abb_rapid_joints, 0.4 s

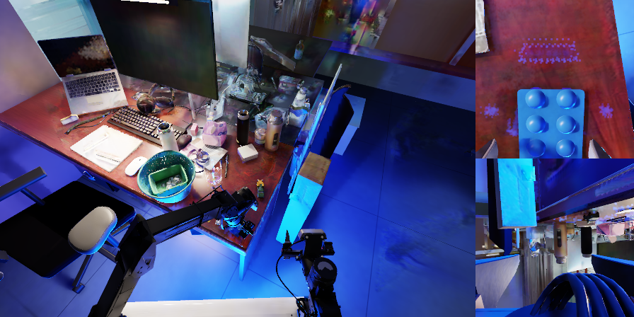R joints -3 3 0 -11 -3 1, 238 -301 88, 96 1 -27, 0 100 4, 88. L joints -52 129 106 -53 -4 -10, 305 -87 26, 18 -16 -97, -68 -74 0, 59. Camera -58 -69 839, 65 -3 -76, -3 -100 1
T_ROB_R: MoveAbsJ [-2.6,2.7,0.0,-10.8,-3.1,1.1], vmax, fine, tool0;
T_ROB_R: g_MoveTo 87.6;
T_ROB_L: MoveAbsJ [-52.4,128.5,105.8,-52.8,-3.8,-9.7], vmax, fine, tool0;
T_ROB_L: g_MoveTo 59.5;

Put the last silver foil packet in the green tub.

T_ROB_R: g_MoveTo 87.8;
T_ROB_L: MoveAbsJ [-43.9,120.1,103.2,-58.1,-1.6,-0.5], vmax, fine, tool0;
T_ROB_L: g_MoveTo 31.5;
